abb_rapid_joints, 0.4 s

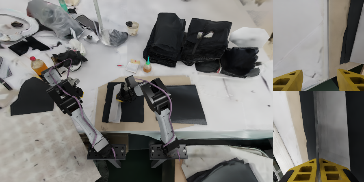R joints 29 126 67 -2 -38 43, 346 133 54, 4 72 -69, -6 -69 -72, 1. L joints 40 133 109 -83 19 43, 323 374 124, -2 -43 -90, -1 -90 43, 42. Camera -151 19 1009, 51 -1 -86, 0 -100 1
T_ROB_R: MoveAbsJ [28.5,125.6,66.9,-2.5,-37.9,43.2], vmax, fine, tool0;
T_ROB_R: g_MoveTo 0.9;
T_ROB_L: MoveAbsJ [39.8,133.2,108.8,-83.5,18.7,43.4], vmax, fine, tool0;
T_ROB_L: g_MoveTo 41.6;

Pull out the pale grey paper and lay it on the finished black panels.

T_ROB_R: MoveAbsJ [30.3,121.7,73.6,-12.3,-37.2,45.2], vmax, fine, tool0;
T_ROB_R: g_MoveTo 0.0;
T_ROB_L: g_MoveTo 42.4;
